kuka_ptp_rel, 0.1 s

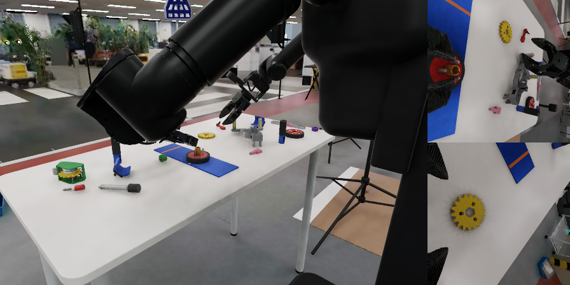R joints 89 -135 -47 -70 -83 -4 20, 593 -240 53, 45 52 -73, 78 -63 3, 95. L joints -34 45 -51 -90 28 12 -47, 452 45 78, 12 -85 -52, -99 -15 2, 29. Camera -232 644 403, 65 -68 -34, -72 -70 0

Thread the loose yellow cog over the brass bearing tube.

R: PTP_REL {A1 0.94, A2 -0.83, A3 -0.42, A4 1.31, A5 -0.58, A6 -0.23, A7 0.32}
L: GRIP(29.9)
